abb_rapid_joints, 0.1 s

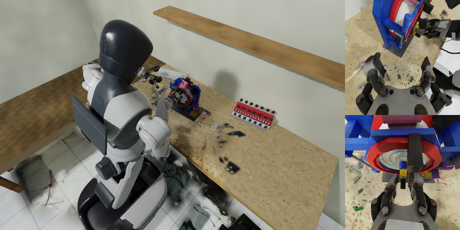R joints -72 -94 49 -95 -97 35 48, 494 32 168, 85 11 -51, 12 -99 -3, 27. L joints 50 -26 -46 -93 16 -36 -27, 472 222 231, 40 -75 -53, -81 -56 18, 99. Camera -269 -590 1164, 47 43 -77, 67 -74 0
T_ROB_R: MoveAbsJ [-71.6,-94.3,48.8,-95.0,-96.8,34.8,48.3], vmax, fine, tool0;
T_ROB_R: g_MoveTo 27.0;
T_ROB_L: MoveAbsJ [50.2,-25.9,-46.1,-92.8,16.0,-36.3,-27.5], vmax, fine, tool0;
T_ROB_L: g_MoveTo 99.1;

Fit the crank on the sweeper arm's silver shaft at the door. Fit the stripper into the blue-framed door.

T_ROB_R: MoveAbsJ [-72.9,-93.6,47.9,-98.0,-98.4,35.3,50.3], vmax, fine, tool0;
T_ROB_R: g_MoveTo 32.5;
T_ROB_L: g_MoveTo 99.9;
